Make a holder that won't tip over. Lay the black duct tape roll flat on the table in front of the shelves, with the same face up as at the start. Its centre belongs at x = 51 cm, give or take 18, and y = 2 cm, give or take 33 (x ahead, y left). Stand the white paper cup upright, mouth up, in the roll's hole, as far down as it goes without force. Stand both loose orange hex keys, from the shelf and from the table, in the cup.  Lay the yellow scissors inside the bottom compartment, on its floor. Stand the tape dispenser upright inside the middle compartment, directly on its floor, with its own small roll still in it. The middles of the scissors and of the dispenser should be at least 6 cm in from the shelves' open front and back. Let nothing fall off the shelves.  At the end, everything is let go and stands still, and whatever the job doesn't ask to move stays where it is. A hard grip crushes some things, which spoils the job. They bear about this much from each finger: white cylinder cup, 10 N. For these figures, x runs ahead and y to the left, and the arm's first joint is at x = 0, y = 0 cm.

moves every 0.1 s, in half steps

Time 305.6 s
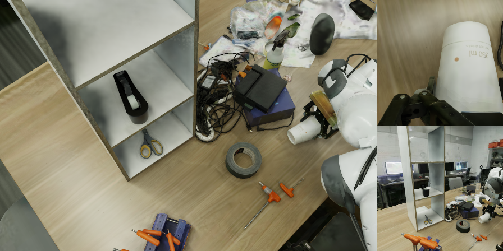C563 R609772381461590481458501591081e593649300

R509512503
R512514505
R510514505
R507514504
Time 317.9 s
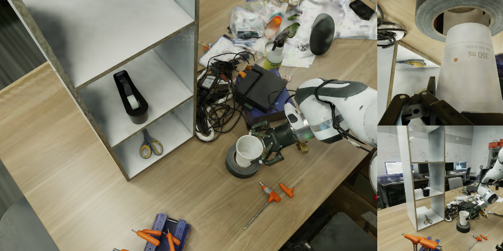C563 R544749350419555480525502403081e599618289

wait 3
R500504506
R500506513
R499508519
R499510523
R499512519
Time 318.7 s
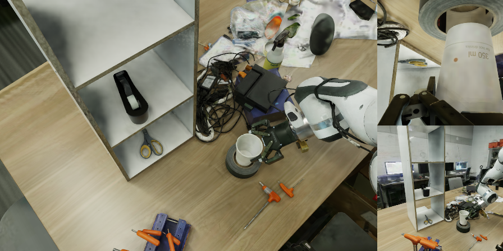C563 R544748351419555480525502403081e599618289

R500514515
R499516511
R498518509
R498518509
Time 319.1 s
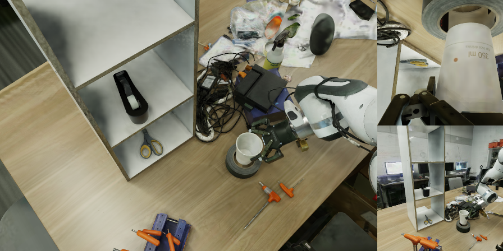C563 R544748352419555480525502403081e599619289

R500516506
R499512504
R499506502
hold
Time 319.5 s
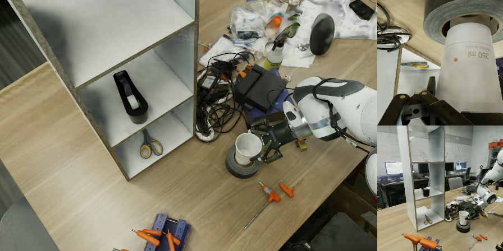C563 R544750353419555480525502403081e599621291

R500496500
R499494498
R499494498
R501496496
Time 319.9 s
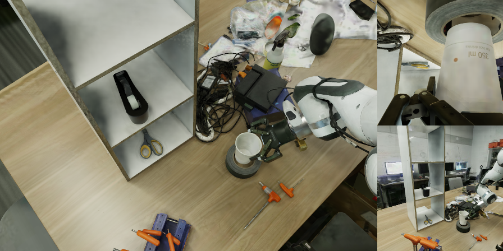C563 R544750353419555480525502403081e599621291

R501496496
R501498498
R501498498
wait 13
R501504496
R502508493
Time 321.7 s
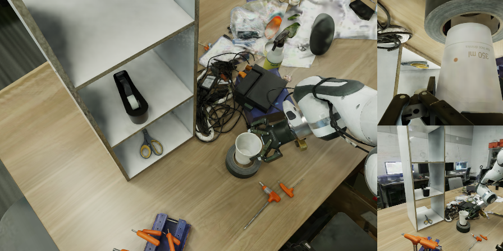C563 R544750353419555480525502403081e598621291

R501512496
R501514498
R500518500
R501522502
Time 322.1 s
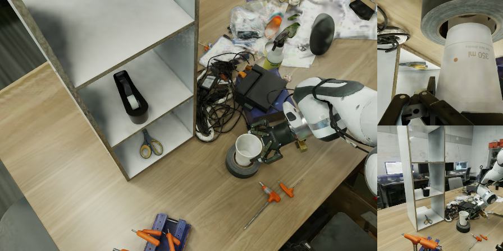C563 R544751352419555480525501403081e598621291

R501532502
R501540502
R499550504e516534518
R500556506e518538520
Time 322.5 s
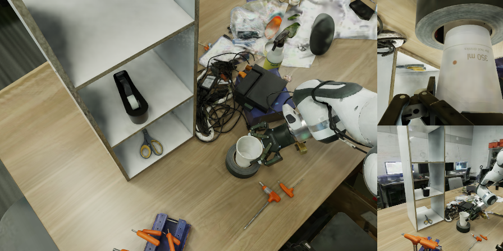C563 R545753350419555479525499403081e599622291

R499556511
R499552517506502500500
R498548521506502500500
R496544522507500502500
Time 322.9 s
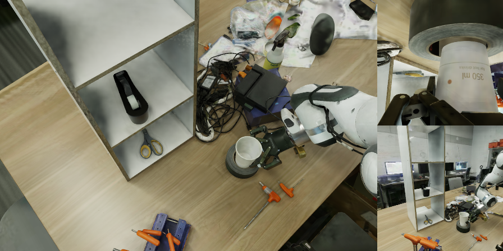C563 R545758349420555478525498403081e599625293

R497536524509500502500
R497530524509500502500e525530513
R498526521509502502500e524526512
R498522521507502502500
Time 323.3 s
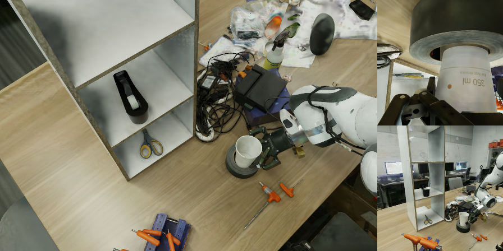C563 R545759349420555478526499403081e600626293

R498520521507502502500
R497520520507502502500
R497518518
R499514511
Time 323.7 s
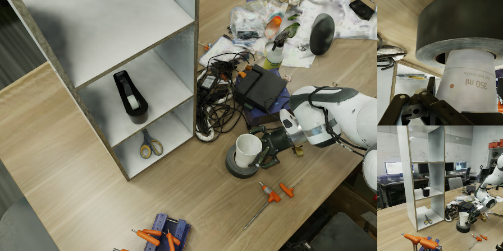C563 R544761351419555480525501403081e602628294

R500508506
R499504502
hold
hold
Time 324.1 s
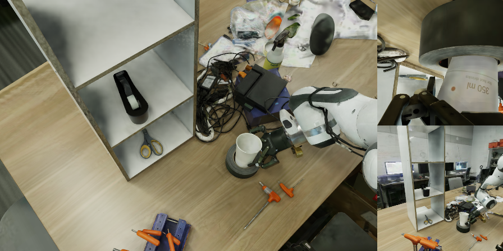C563 R544762352419555481524502403081e602629295

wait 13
R504488499499500496500
R508478500500500494500
R510468499501500489500
R510462497502500485500
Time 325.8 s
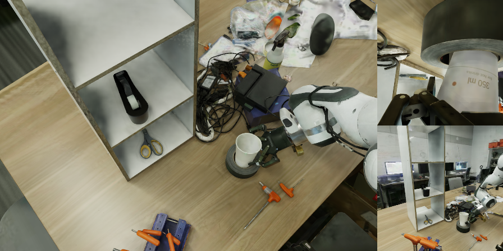C563 R545760353420557481525503403081e602627294

R509460495503502480500
R508460491502502479500
R507464488502502479500e486442469
R507468488501502481500e491450469
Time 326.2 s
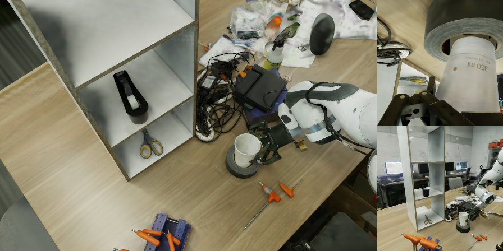C563 R545756353426565483526503403081e599620290

R505472490500502487500
R503472491498504492500
R502474493497504497500
R502474493
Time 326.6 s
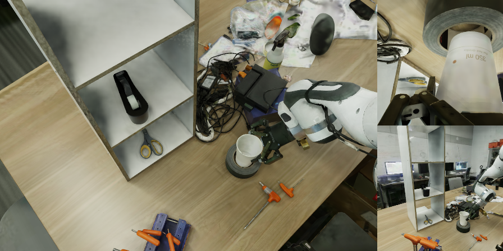C563 R546752352429568483526503403081e598615287

R501480496
R501486496
R501492496
R499494496
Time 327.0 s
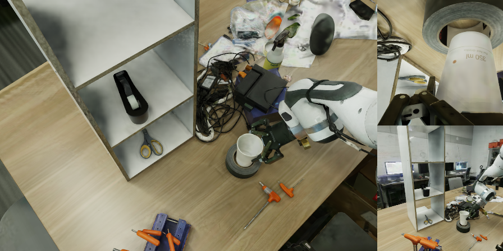C563 R546751352429568483526503403081e598614287

R499496498
R500494500
R500494500
R500496500
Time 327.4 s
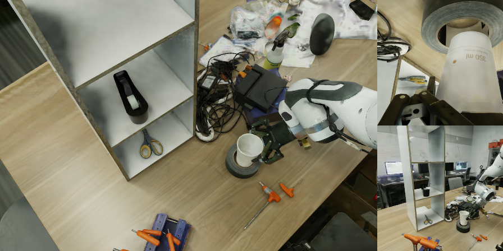C563 R546750352429568483525502403081e598614286

hold
hold
hold
hold
hold
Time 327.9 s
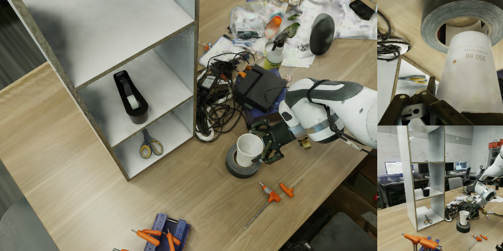C563 R546750351429568483524502403081e599614286

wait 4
R498504507
R498506513
R497508520
R497510526
R497510524
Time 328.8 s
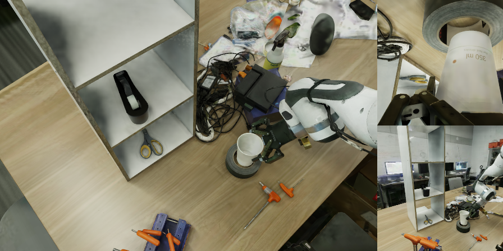C563 R546750352429568483525502403081e599614286

R496512522
R497514518
R496514516
R496514514
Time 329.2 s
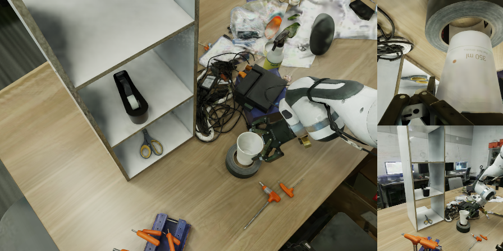C563 R546750353429568484525502403081e599614286

R496514514
R495512512
R496508507
R497504505
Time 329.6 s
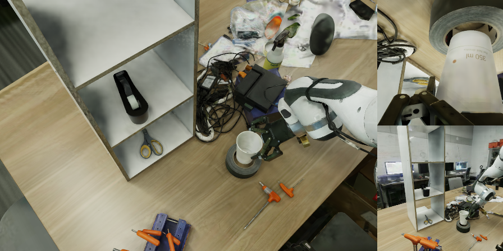C563 R546751355429568484524502403081e599616288

hold
R498496499
R499494496
R498494494
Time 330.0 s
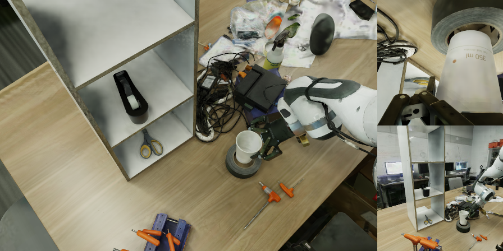C563 R546752355429568484524502403081e599617288

R498496494
R501496496
R501496498
R501498498
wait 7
R501498498
R501500498
R501504498
R501506498
R501510498
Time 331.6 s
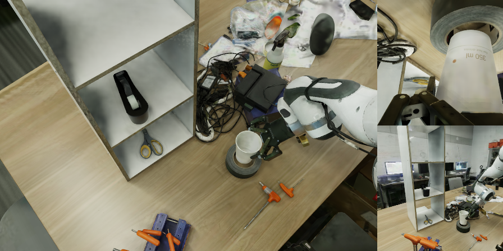C563 R546752355429568483525502403081e599617288

R501512498
R499514498
R499516498
R500518500
R500520500
R499522502
R499522502
R499522504
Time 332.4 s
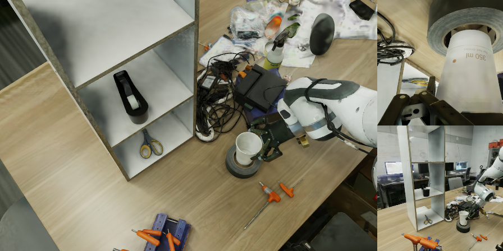C563 R546752354429568483525501403081e599617288

R499520504
R499518504
R498518507
R498518507
R498516507
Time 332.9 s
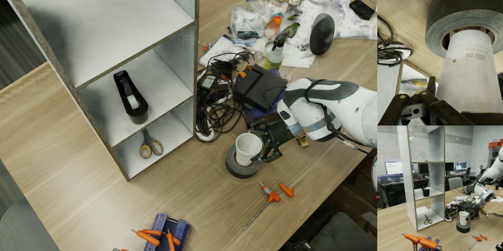C563 R546753353429568482525500403081e599617289

R498512509
R499508511
R499504511
R498502509
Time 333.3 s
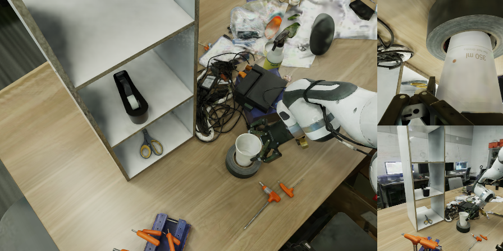C563 R546755354429568482525501403081e598618289

R497500505
hold
hold
hold
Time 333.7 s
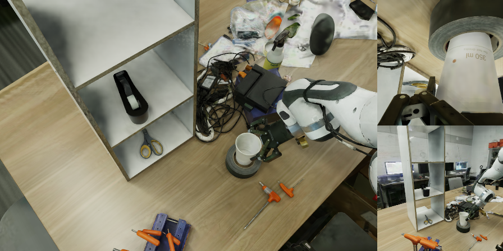C563 R546755355429568483525502403081e598619289

hold
hold
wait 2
R499504498
R501508496
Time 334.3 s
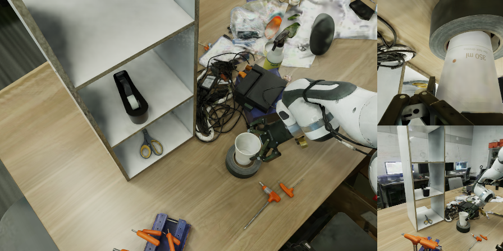C563 R546755355429568483525502403081e598619289

R501514496
R501516496
R499518496
R499518496
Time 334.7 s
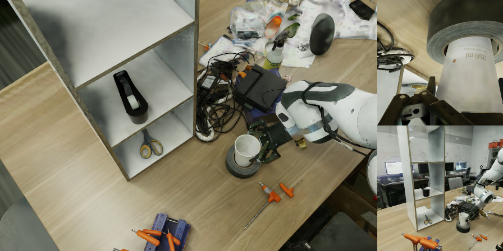C563 R546757354429568483525502403081e598620290

R499518498
R499520498
R499520498
R500520500
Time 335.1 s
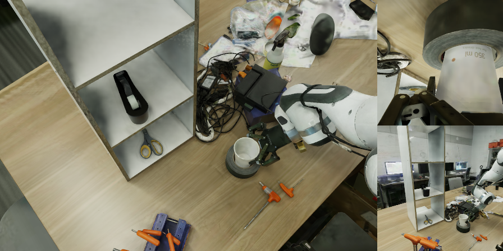C563 R546760353429568483525502403081e598621291

R500520500
R500518500e515514508
R500516500e517514508
R500514500
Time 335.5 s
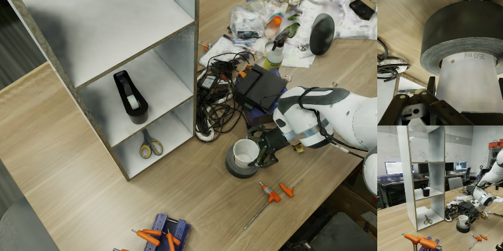C563 R545763352429568484524502403081e599623292

R504510501
R506506500
R506504500
R504502501
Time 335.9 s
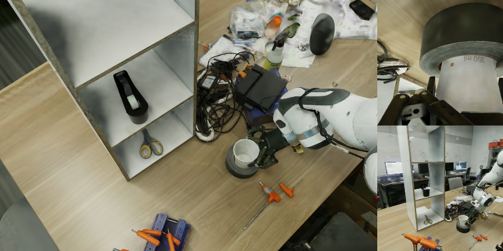C563 R545764352429568484524502403081e599623292

R504502501
R504502501
R504502501
R504502501
hold
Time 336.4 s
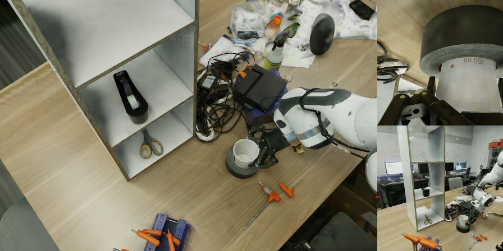C563 R546764352429568484524502403081e600624292

hold
hold
hold
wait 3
R499498498499500498507
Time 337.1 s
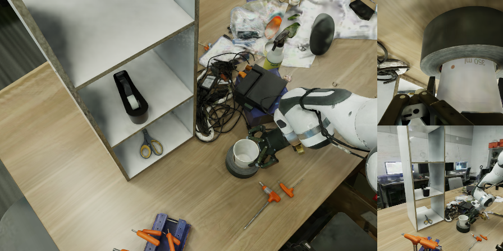C563 R546764353429568483525502403082e600624292

R499498498499500498507
R499498498499500498505
hold
hold
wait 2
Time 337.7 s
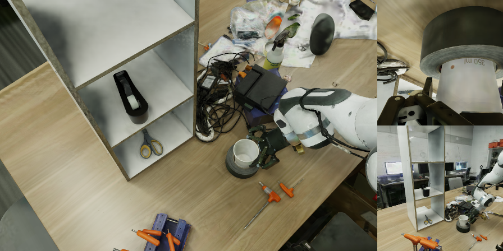C563 R546764352429568483525502403088e600624292

hold
hold
hold
R520498504
R536498508501500496500
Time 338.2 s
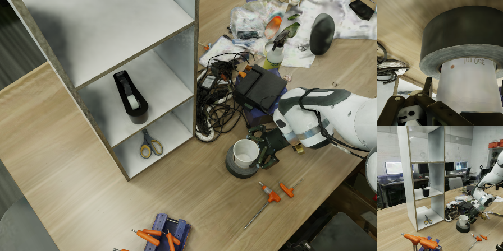C563 R546764352429569483525502403088e600624292

R558496512502500491500
R572492516502500487500
R579472518503500482500
R579452518504500480500
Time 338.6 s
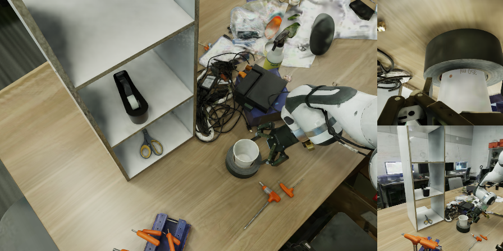C563 R556763355434574484525501403088e601622291

R562430511503500482500
R544414501502500487500
R526422490499500490500
R515436481498500494500
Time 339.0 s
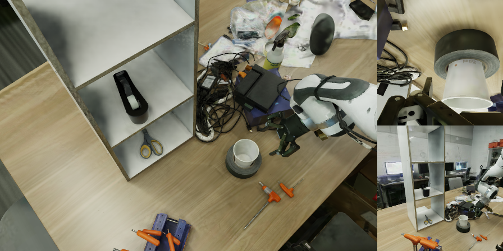C563 R562752360440579487525502403088e601614287

R510460476
R507482475
R507494475
R508500477
